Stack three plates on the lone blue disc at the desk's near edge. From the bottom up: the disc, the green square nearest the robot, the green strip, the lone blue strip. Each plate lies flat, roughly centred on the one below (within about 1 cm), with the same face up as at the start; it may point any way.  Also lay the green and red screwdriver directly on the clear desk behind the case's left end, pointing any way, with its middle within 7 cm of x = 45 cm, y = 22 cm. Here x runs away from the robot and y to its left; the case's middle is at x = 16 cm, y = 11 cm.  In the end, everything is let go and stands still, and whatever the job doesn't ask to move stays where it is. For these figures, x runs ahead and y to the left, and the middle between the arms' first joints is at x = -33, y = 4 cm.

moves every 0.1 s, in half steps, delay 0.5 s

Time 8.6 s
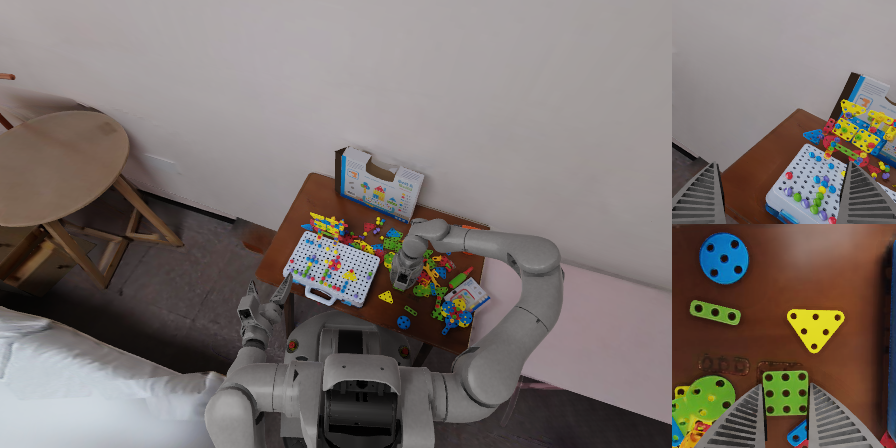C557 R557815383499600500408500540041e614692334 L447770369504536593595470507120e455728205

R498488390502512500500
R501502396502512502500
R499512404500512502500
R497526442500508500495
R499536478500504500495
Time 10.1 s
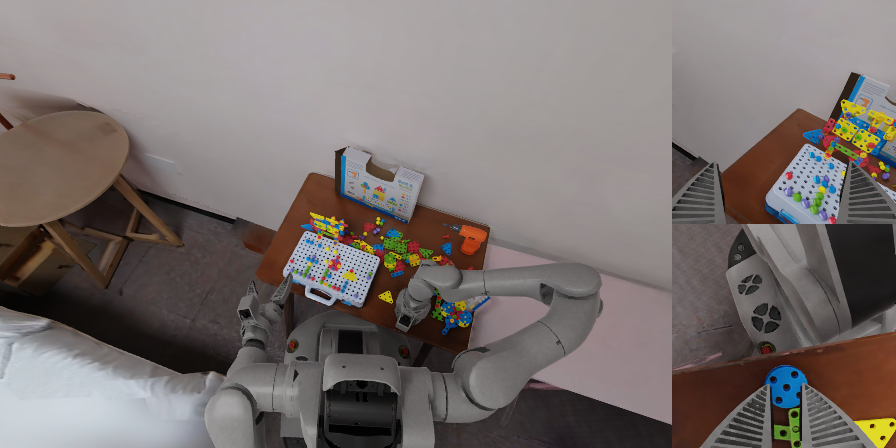C557 R557812348500600500414500551025e628690316 L447770369504536593595470507120e455728205

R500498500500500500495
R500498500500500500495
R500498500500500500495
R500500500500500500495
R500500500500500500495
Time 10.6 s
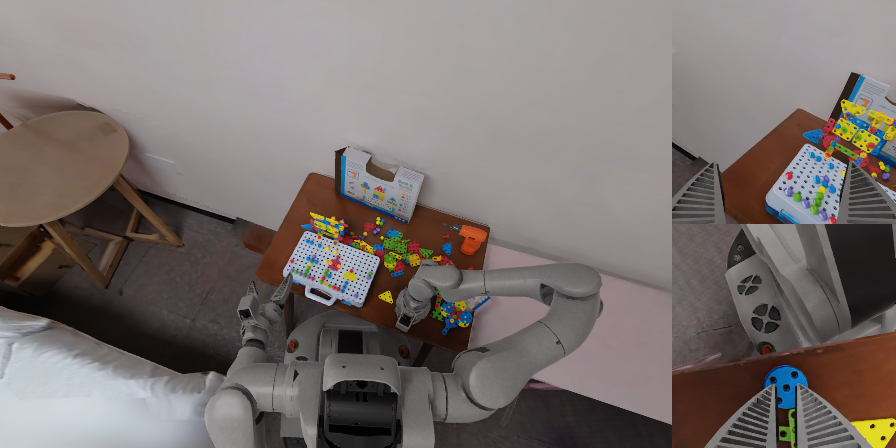C557 R557812348500600500414500551016e628690316 L447770369504536593595470507120e455728205

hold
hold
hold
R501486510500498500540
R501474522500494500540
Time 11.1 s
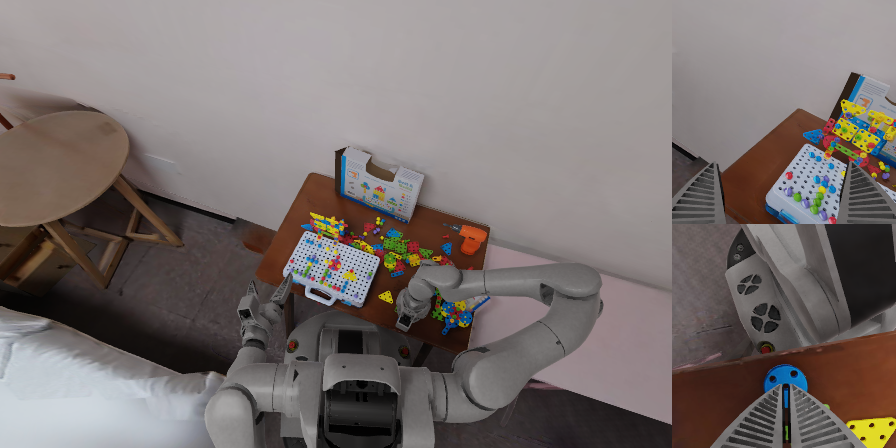C557 R557812348500600500414500551002e628690316 L447770369504536593595470507120e455728205

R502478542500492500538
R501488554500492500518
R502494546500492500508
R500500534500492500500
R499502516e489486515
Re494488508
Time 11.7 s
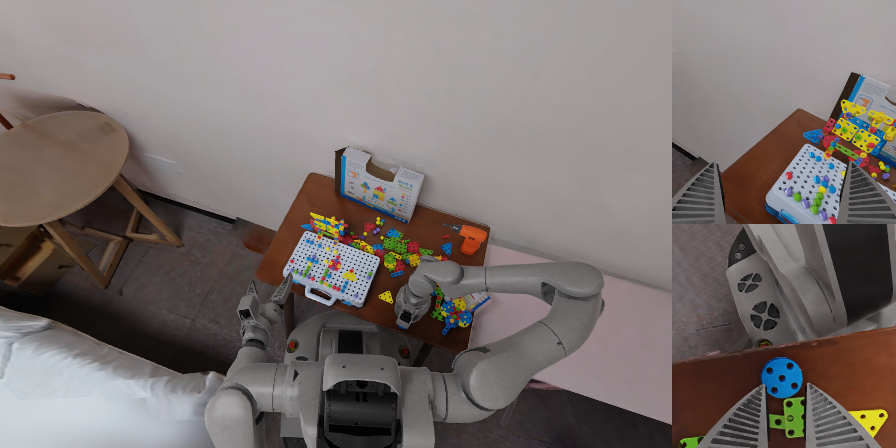C557 R557810350499600500413500549035e628689317 L447770369504536593595470507120e455728205

hold
hold
hold
hold
R500514498498502494500
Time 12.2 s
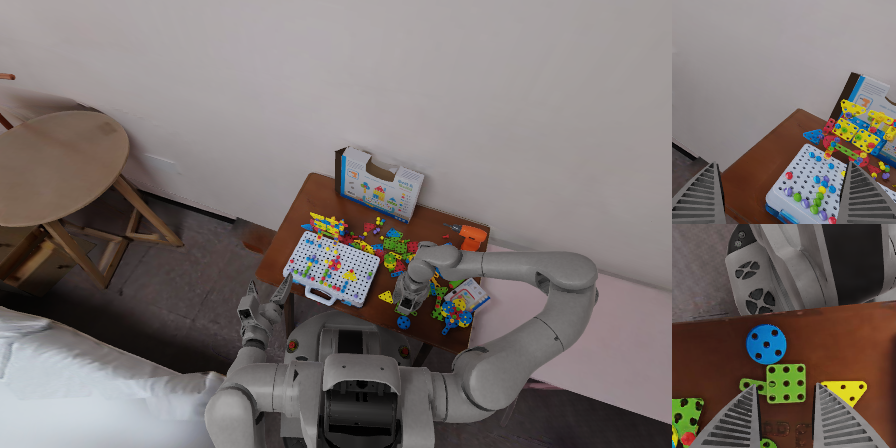C557 R557808360499600500410499544052e625687322 L447770369504536593595470507120e455728205

R500522498495502490500
R498522498495500490500
R500518498496500492500
R500512500498500494500
R500510502e485490517
R500512502e489490513
R502506506
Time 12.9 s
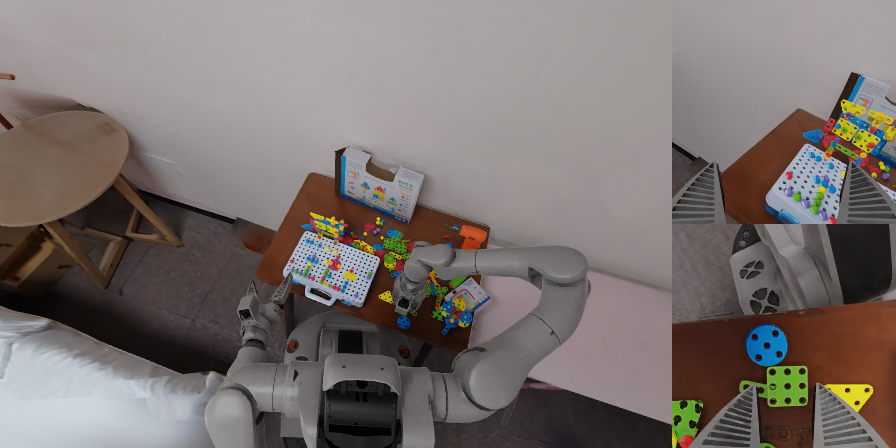C557 R557810360503600498410504544052e622686325 L447770369504536593595470507120e455728205

R500504504
R502506502
R502506502
R502506502
R502506502
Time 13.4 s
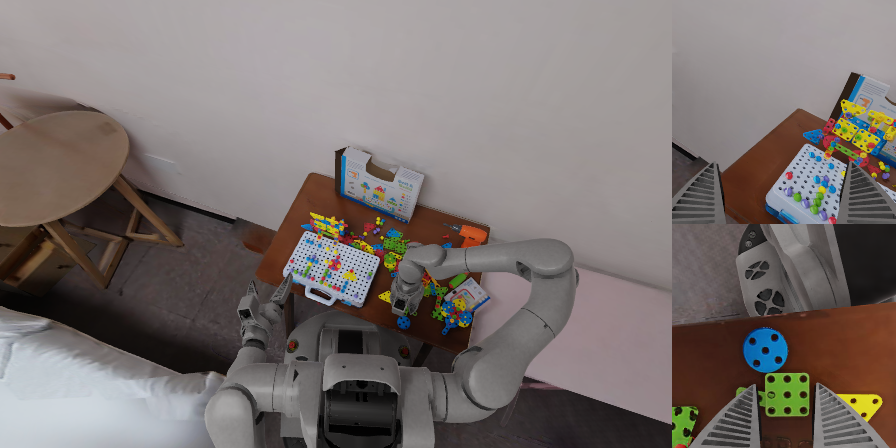C557 R557814360506600496410507544052e618686330 L447770369504536593595470507120e455728205

R502506502
R502504502e496492504
R502504502e496490504
R502502504
R502504502
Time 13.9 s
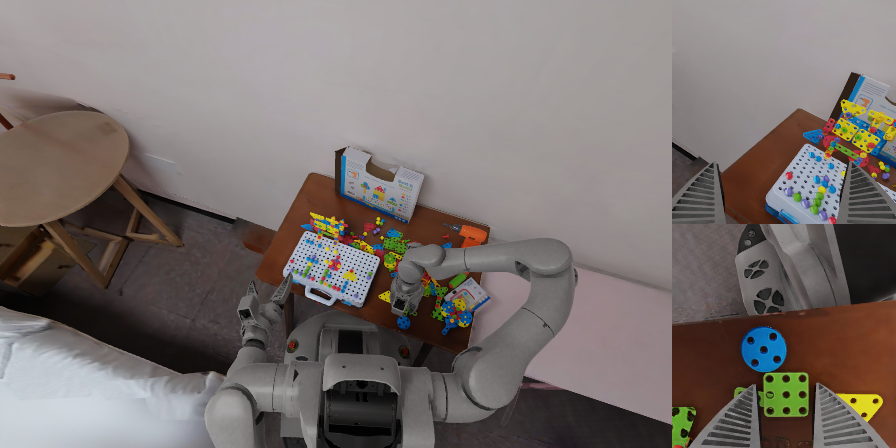C557 R557814360506600497410507544052e618686330 L447770369504536593595470507120e455728205

R502504502
R502504502
R502504502
R502504502
R502504502
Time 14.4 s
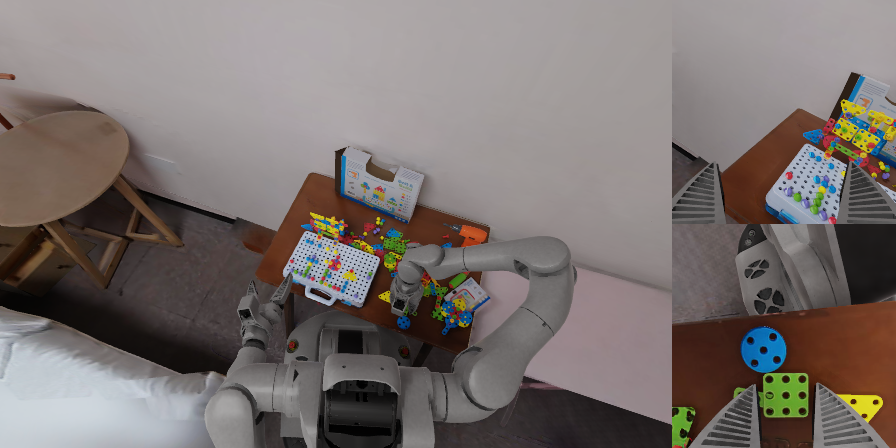C557 R557815360506600497410507544052e617685331 L447770369504536593595470507120e455728205

R502504502
R502504502
R502504502
R502504502
R502504502500502500495
R502502502500502500495
R504500502500502500491
R504500500500502500491
R502500500500500500491
R502500500500500500491
R502500500500500500495
R501482490502504502495
R501464478504506504495
R502472460504510508508
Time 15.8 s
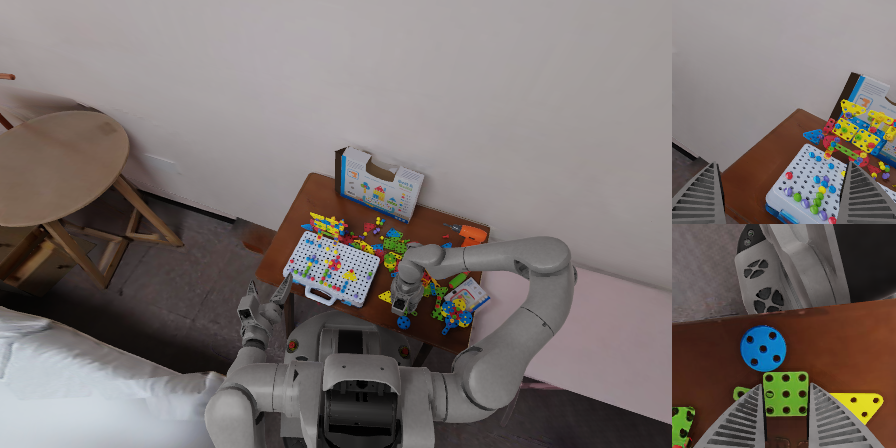C557 R557815360506600497411507544041e617685331 L447770369504536593595470507120e455728205

R503488444506512508500
R500508458506510508500
R497520476504508506500
R500518492
R500514496
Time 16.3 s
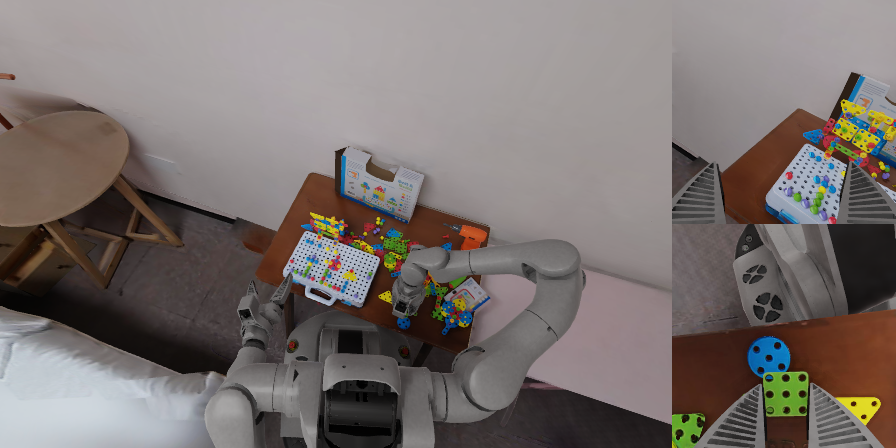C557 R557811356504600497412505547041e620684327 L447770369504536593595470507120e455728205

R500508500
R502504502
R502502504
R502502504
hold
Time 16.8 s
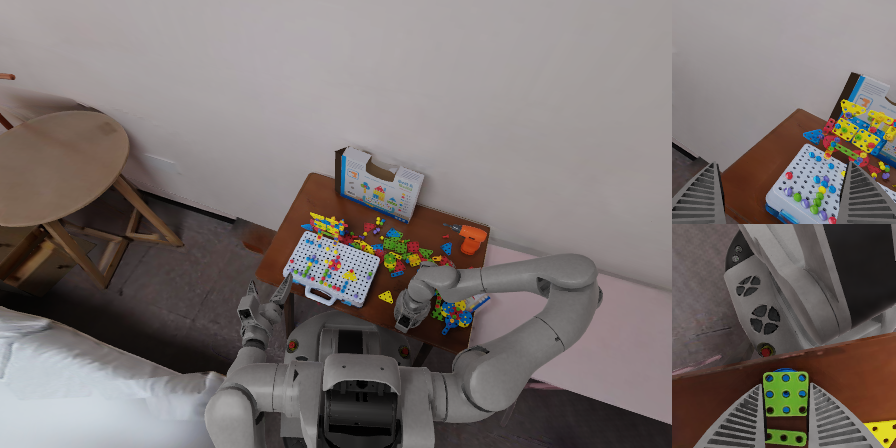C557 R557813347499600500415500552041e626685320 L447770369504536593595470507120e455728205

hold
hold
hold
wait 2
R500498500500500500516
R500496500500500500516
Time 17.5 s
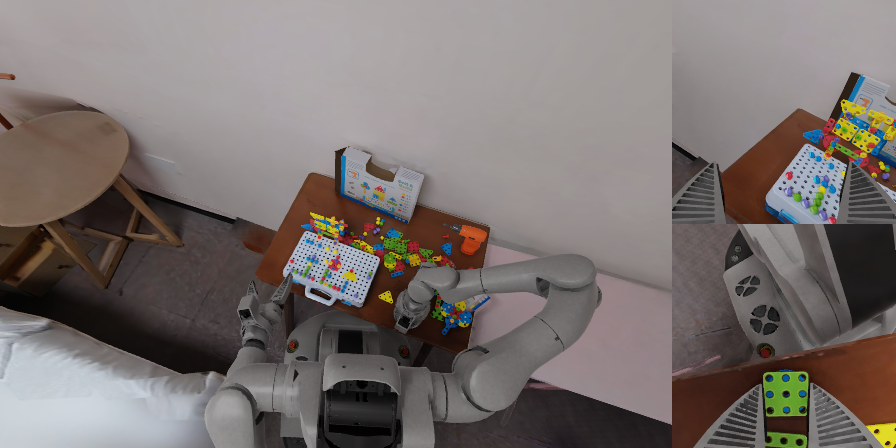C557 R557814347499600500415499552041e626686320 L447770369504536593595470507120e455728205

R504470504500502500509
R507446510500506500500
R526458539500512500500
R546480570500516502500
R533508554500514502500
R513530525500508500500
R500524504
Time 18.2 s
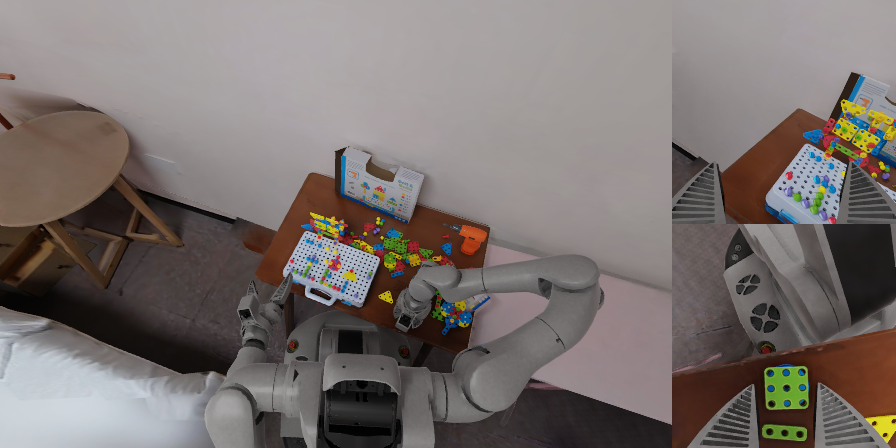C557 R558811348500600500416500554055e626685319 L447770369504536593595470507120e455728205

R498508500
R494498502
R494496502
R496496502
R496498500
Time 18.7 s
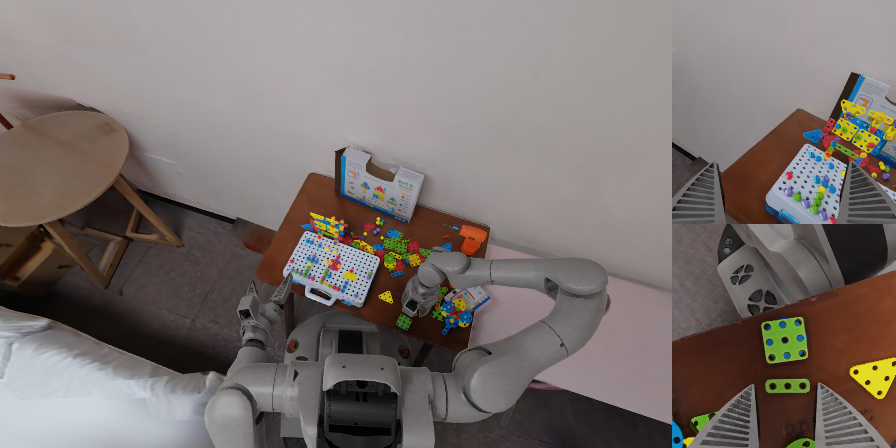C557 R565811358500600500421500561055e628684316 L447770369504536593595470507120e455728205

R496498500
hold
hold
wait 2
R500506500
R500510500
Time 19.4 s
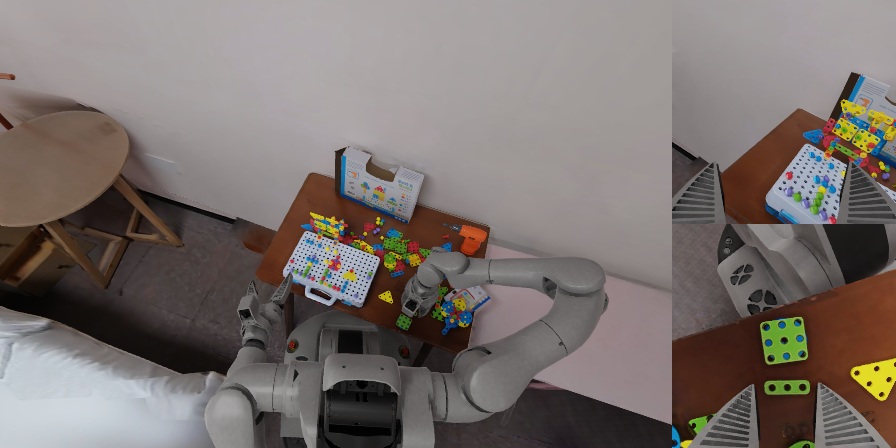C557 R565812358500600500421500561055e627685317 L447770369504536593595470507120e455728205

R500512500
R500510502
R500508502
R502506502
R502506504
R502506504
R502504504
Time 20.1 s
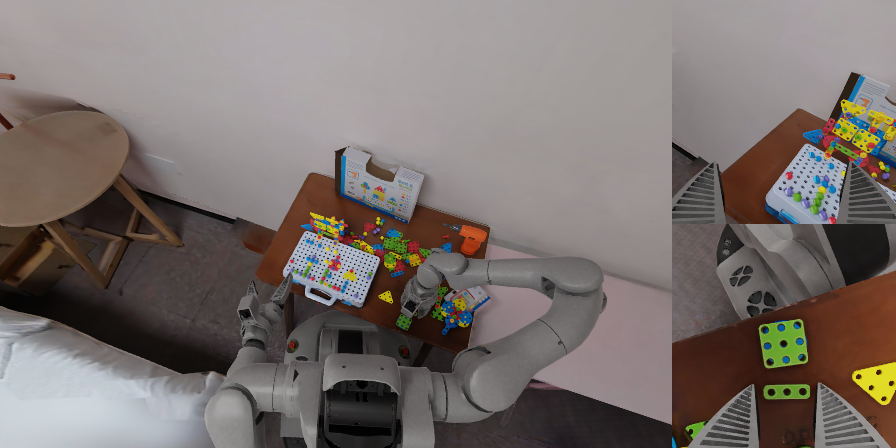C557 R564813358499600500421500562055e627686317 L447770369504536593595470507120e455728205

R502504504
R502502504
R502502504
R502502504
R502500504
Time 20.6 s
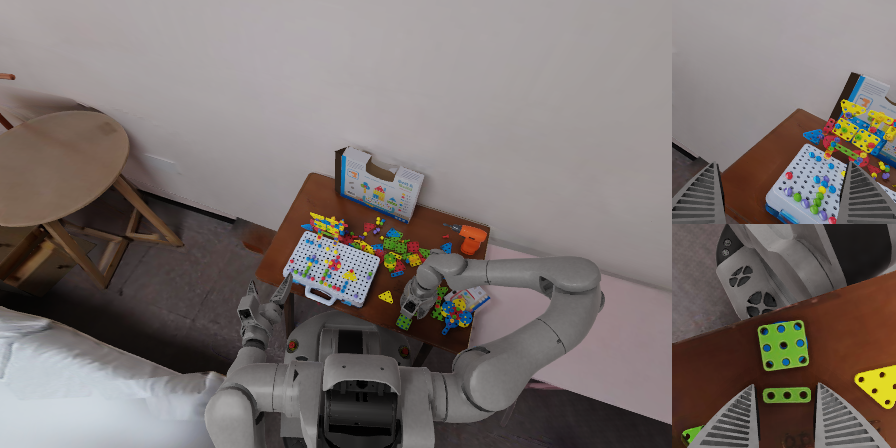C557 R564815357499600499421500562055e627686318 L447770369504536593595470507120e455728205

hold
hold
hold
R500502500500502500495
R500502500500502500495
R498500500500500500495
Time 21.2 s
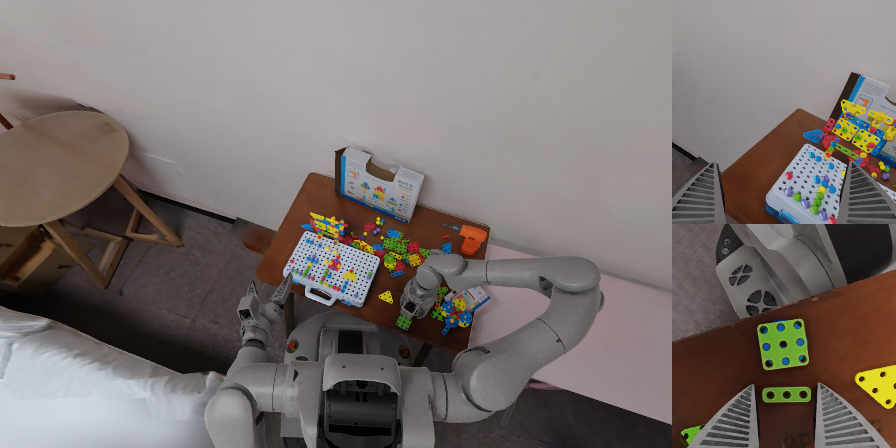C557 R564815358499600500421500562055e627686318 L447770369504536593595470507120e455728205

R500500498500500500495
R500502498500500500495
R500502498500500500495
R500500498500500500495
R500500498500500500495
R500502500500500500495
R500500500500500500495
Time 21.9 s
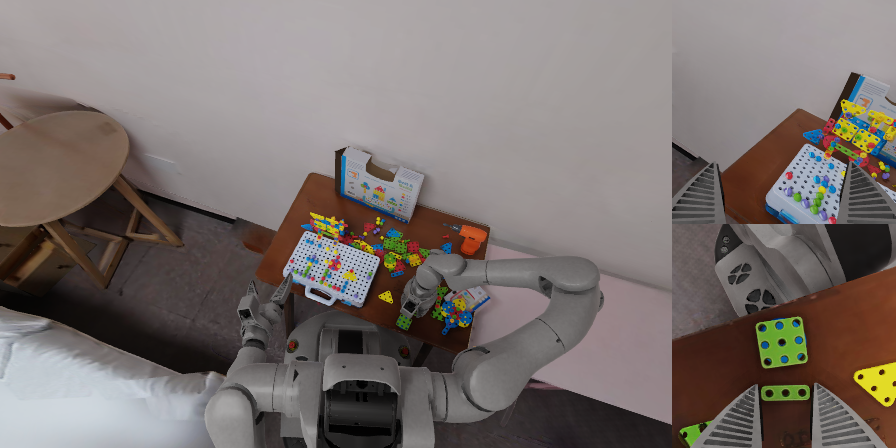C557 R564815358500600500421500562048e627686318 L447770369504536593595470507120e455728205

R500500500500500500495
R500484498500494500508
R500466498500488500500
R487454477500472500500
R474450459500456500500
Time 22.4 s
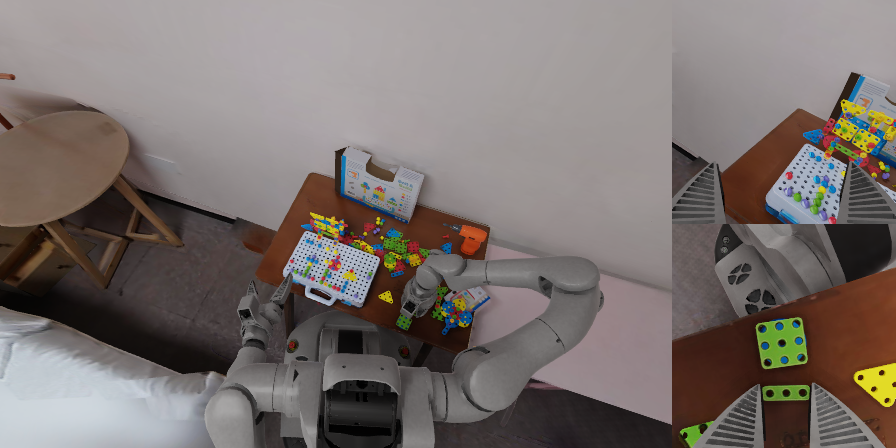C557 R564815358500600500421500562044e627686318 L447770369504536593595470507120e455728205

R467482452500454500500
R470514454500456500500
R480530465498472500500
R493536478498486500500
R501526490
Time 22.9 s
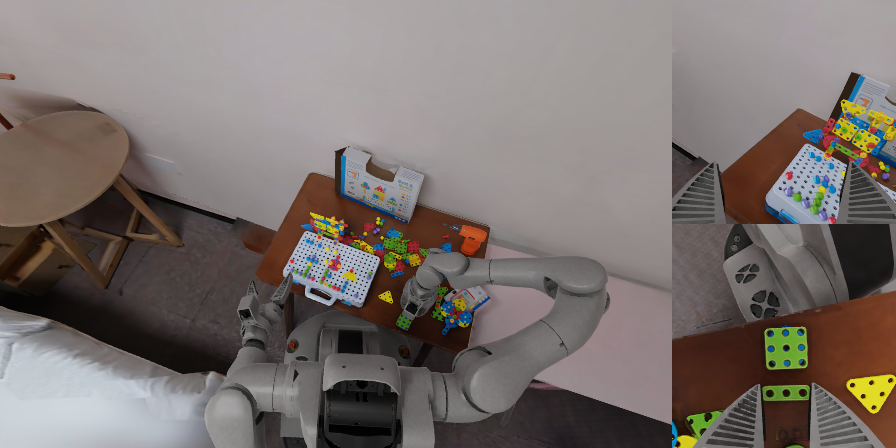C557 R562809355499600500413499550044e627683317 L447770369504536593595470507120e455728205

R502516494
R502508498
R502502498
hold
hold
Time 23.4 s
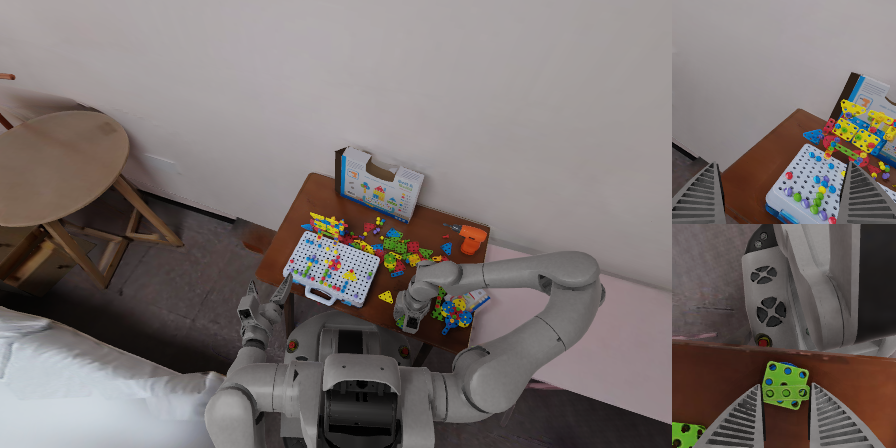C557 R557812348499600501404499526044e625682320 L447770369504536593595470507120e455728205

R502500500500500498516
R502498500500500498516
R502476504498498500509
R501454512498494500500
R497456556500486500500
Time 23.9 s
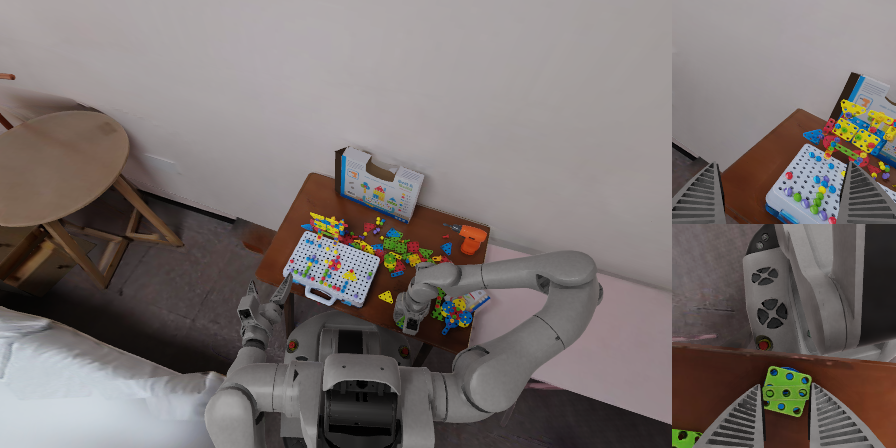C557 R557814348499600500403499526044e625683320 L447770369504536593595470507120e455728205

R497466590502478500500
R497484604502474500500
R495496604500474500500
R495502604498474498500e449522559
R496502606498472498500e445532559
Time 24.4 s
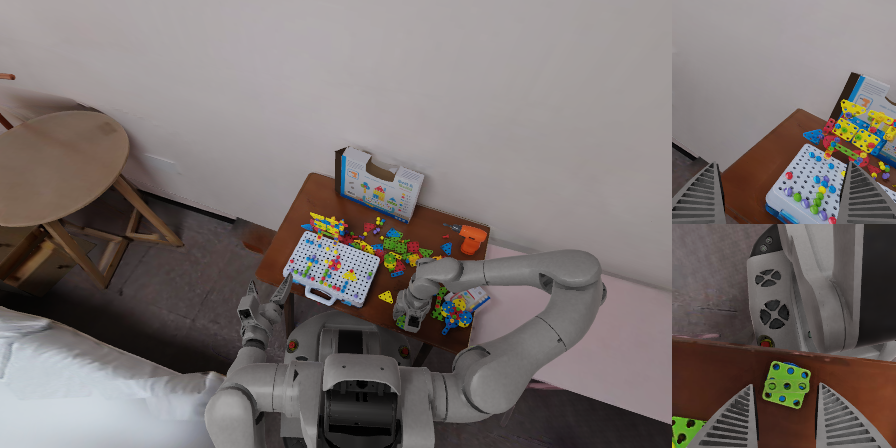C557 R557809350499600499403499522058e624681321 L447770369504536593595470507120e455728205

R499518590498474498500
R496526580498476498500
R494534546498484500500
R495540514498492500500
R496524500
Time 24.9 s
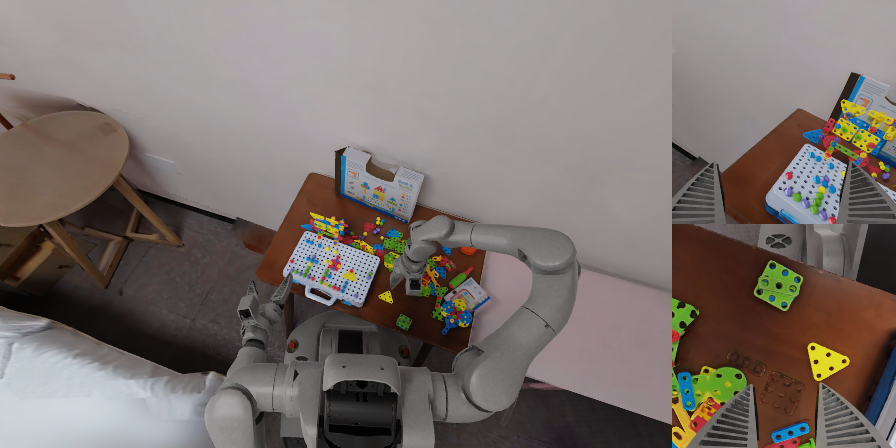C557 R556805379499600501400499501058e614680333 L447770369504536593595470507120e455728205

R494506498
R494500500
R494500500
R494498500
R494498500
